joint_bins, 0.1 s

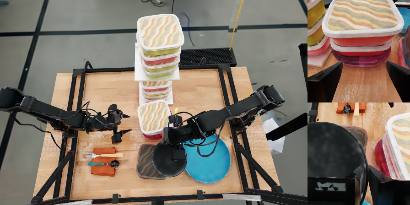R joints 19 98 82 -44 8 19, -118 -53 186, -4 50 -86, 100 -2 -6, 5. L joints -12 69 21 16 -20 -11, -15 130 128, 16 -85 -50, -99 -17 -2, 65. Camera -256 16 968, 38 -2 -92, -4 -100 0

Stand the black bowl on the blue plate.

129 125 124 129 128 129 0 128 128 128 128 128 128 209
